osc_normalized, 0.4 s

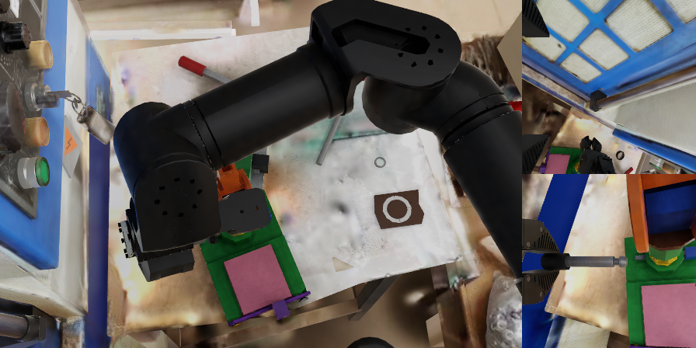R 448 -15 146, 33 9 -94, -84 48 -25, 20. L 265 234 528, 54 -9 -84, -16 -99 0, 108. Camera 169 35 1039, 26 -26 -93, -71 -71 0

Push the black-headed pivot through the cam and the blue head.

[0.083, -0.108, 0.212, -0.141, -0.134, 0.100, 1.00, 0.000, 0.000, 0.000, 0.000, 0.000, 0.000, -1.00]
